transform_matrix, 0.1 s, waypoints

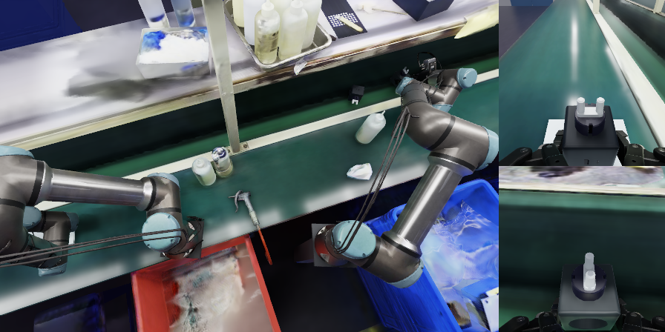R 816 -726 34, 63 29 -72, 42 -91 0, 58. L -43 988 56, -24 77 -59, 95 30 0, 58. Camera -100 2 1018, 39 3 -92, 3 -100 -2
right matrix: 0.658 0.420 0.625 0.816 0.303 -0.908 0.291 -0.726 0.690 -0.002 -0.724 0.034; gripper: 0.058
left matrix: -0.180 0.953 -0.242 -0.043 0.563 0.302 0.769 0.988 0.806 0.002 -0.591 0.056; gripper: 0.058

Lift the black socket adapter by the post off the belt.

right matrix: 0.657 0.419 0.627 0.813 0.303 -0.908 0.290 -0.727 0.691 0.000 -0.723 0.042; gripper: 0.018
left matrix: -0.179 0.954 -0.239 -0.043 0.563 0.299 0.770 0.987 0.807 0.003 -0.591 0.058; gripper: 0.088
